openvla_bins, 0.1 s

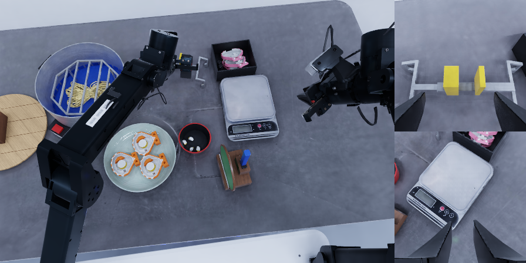R 244 -84 637, -37 -4 93, 74 -62 26, 21. L -77 -200 814, 11 -36 93, 99 11 -7, 67. Camera 763, -2 -40 -92

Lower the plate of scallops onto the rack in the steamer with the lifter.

128 128 128 128 128 128 62 128 128 129 128 128 128 198
